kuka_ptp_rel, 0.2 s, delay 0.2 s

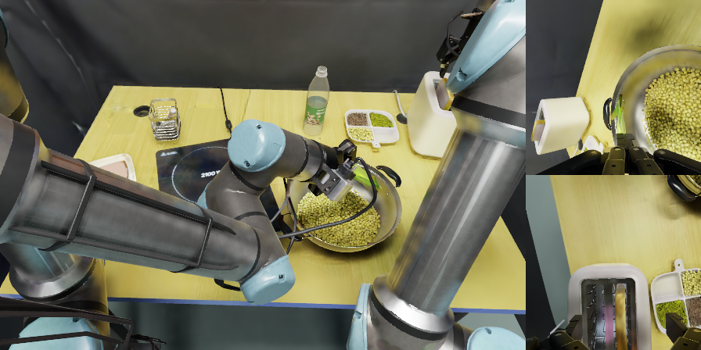R joints 65 -62 67 -95 -90 -15, 680 -474 243, 0 0 -100, 17 99 0, 88. L joints 23 -84 134 -190 -82 -97, 375 -149 196, 42 -64 -64, -36 53 -77, 2. Camera -110 28 723, 67 1 -74, 2 -100 1

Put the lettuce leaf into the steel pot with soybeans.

L: PTP_REL {A1 0.03, A2 1.75, A3 0.50, A4 -2.26, A5 -0.02, A6 0.02}
L: GRIP(0.1)
